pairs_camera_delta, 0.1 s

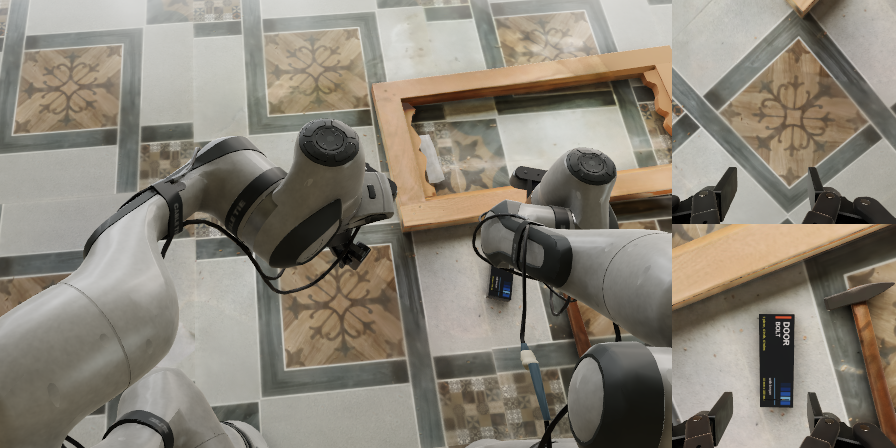R 353 55 1134, 0 39 92, 98 19 -8, 65. L -13 46 974, -1 39 92, 80 55 -23, 62. Camera 1192, 1 -39 -92

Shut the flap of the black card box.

R: position x=+0 y=+0 z=+1 rotation rx=-0.1 ry=+0.0 rz=-0.1 grip=+1 | L: rotation rx=+0.0 ry=+0.0 rz=+0.0 grip=+1
